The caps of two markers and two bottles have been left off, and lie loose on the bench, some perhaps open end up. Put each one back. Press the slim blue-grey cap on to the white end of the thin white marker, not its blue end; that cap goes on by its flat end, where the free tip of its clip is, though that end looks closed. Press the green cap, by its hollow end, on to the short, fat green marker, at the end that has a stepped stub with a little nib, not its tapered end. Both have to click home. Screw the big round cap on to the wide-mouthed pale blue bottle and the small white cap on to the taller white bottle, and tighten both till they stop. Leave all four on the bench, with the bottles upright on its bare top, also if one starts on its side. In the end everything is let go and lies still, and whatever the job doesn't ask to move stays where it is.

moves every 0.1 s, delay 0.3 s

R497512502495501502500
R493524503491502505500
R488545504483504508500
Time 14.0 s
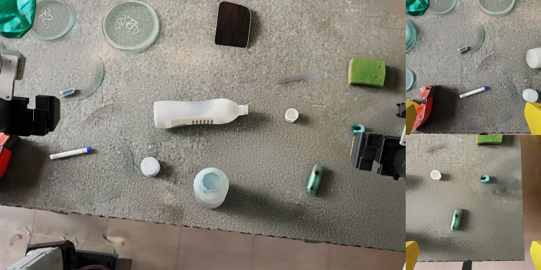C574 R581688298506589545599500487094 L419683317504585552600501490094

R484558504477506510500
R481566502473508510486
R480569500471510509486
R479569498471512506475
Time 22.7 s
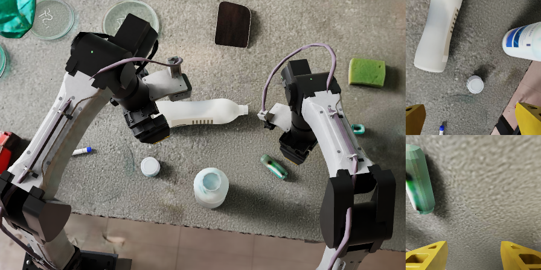C574 R558747311515597479560508579044 L479710319529595491532482407075

R544492528508470517500 L577535492505540488490
R544491528511468517500 L574538486505538488493
R544491528513468515500 L573540483506537487500
R543495525514470513500 L568543477505536488500
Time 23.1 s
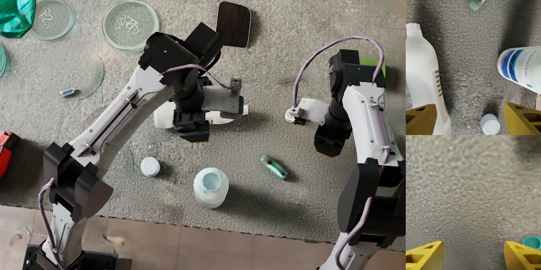C574 R574747317506598481542514590049 L503721318530594481490484402056

R541498523515472511500 L565545473505535488500
R526508516511479508500 L553543473503527490500
R513515511507486506500 L542540475502521492500
R501517506504491505500 L526530482500512495500
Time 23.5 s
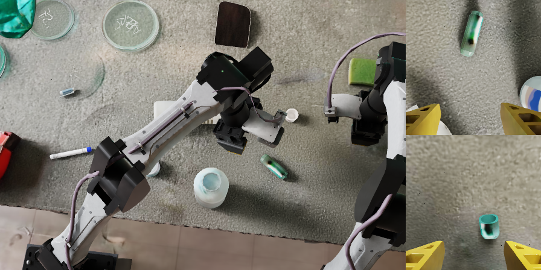C574 R590746324498600493514507599049 L526736313531592477453493412051

R495518501501495505500 L515526486498507497500
R494513498499498505500 L506519489497504500500
R496507499499499504500 L502515490496503501500
R497503500500500504500 L502511490496503500500
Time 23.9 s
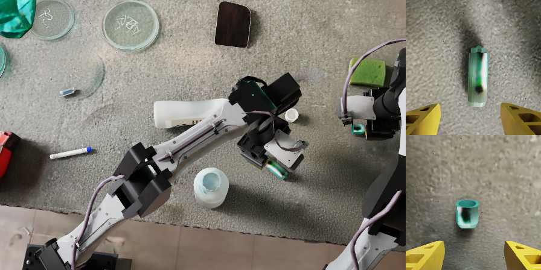C574 R596750328495600501500499600049 L539747308533591476437503423051

R498502500500500503500 L502510490497503500500
R498502500500501503500 L502510490496502500500
R498502500500501503500 L503507491497502500500
R498502500 L503505492497502500500
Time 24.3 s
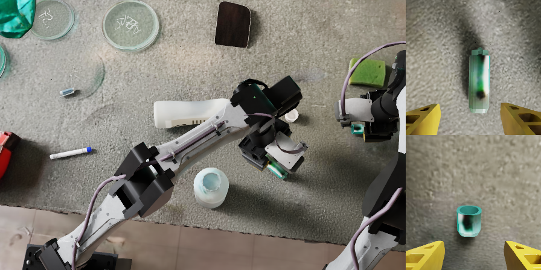C574 R596752328494600500498500600049 L539750308533591475436502423051

L502505495
L501504498
hold
L501495502
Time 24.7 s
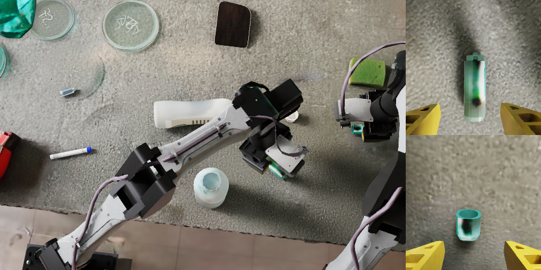C574 R595752328492600500498500600049 L540751306533590473435501424051

L502495502
L501495502
L501496502
L500498501
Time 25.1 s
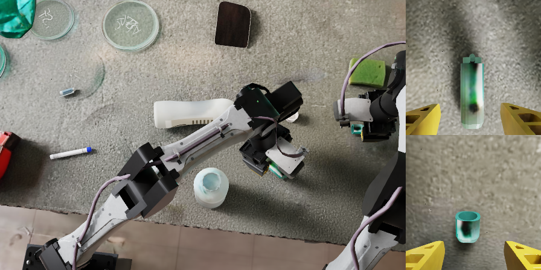C574 R595753328492600500498500600049 L540753305532590471434499425051

L500498501
hold
hold
R502508497500502500500 L501506496500501500500
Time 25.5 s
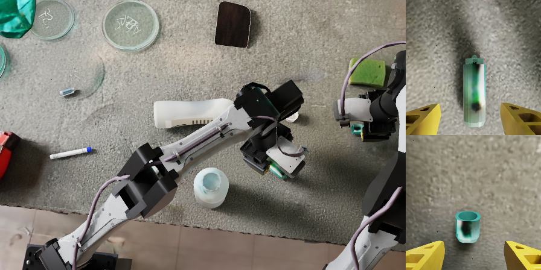C574 R595753328492600500498500600049 L541752305533590472434500425051

R503516494500504500500 L504513491
R501517492499504500500 L503514490
R502511492499504500500 L500511489
R501509497 L502510491
R500512498500502500500 L502513493
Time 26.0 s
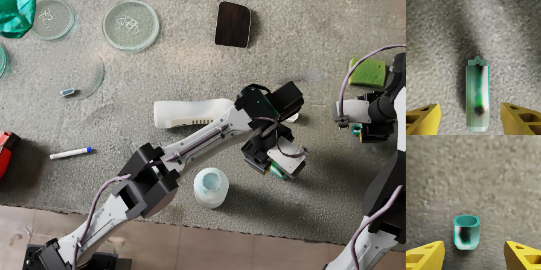C574 R594756328492600501499499600049 L541754305533590472434501425051

R499511498 L501512493
R499510497 L500511492
R499507497499501500489 L499509494499499502487
R499504498499501500489 L498508495499499502487
